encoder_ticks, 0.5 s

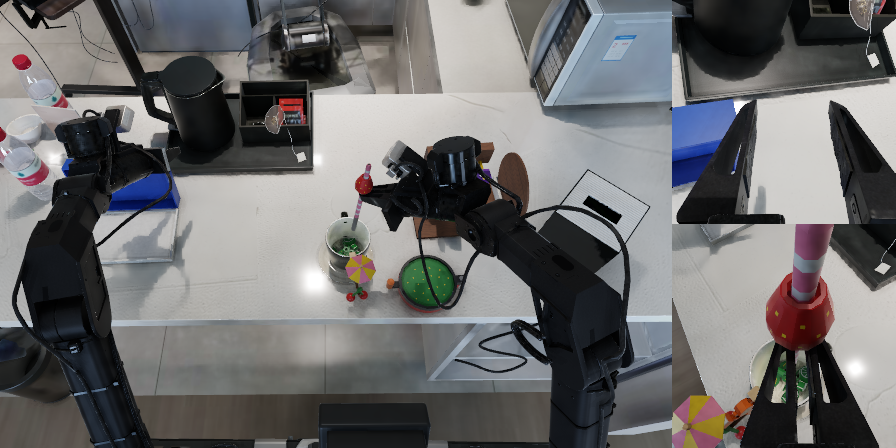R joints 26 120 -98 10 34 -14, 432 -19 235, 37 81 -46, 88 -46 -11, 8. L joints 11 128 -103 11 -28 -1, 562 365 184, 77 -31 -56, -17 -94 29, 41. Camera 2 28 918, 48 1 -88, 1 -100 0
2339,3416,930,2157,2433,1893,8,2174,3507,871,2175,1731,2033,41

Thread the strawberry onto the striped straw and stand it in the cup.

2339,3416,930,2157,2433,1893,0,2219,3514,852,2202,1805,2099,42
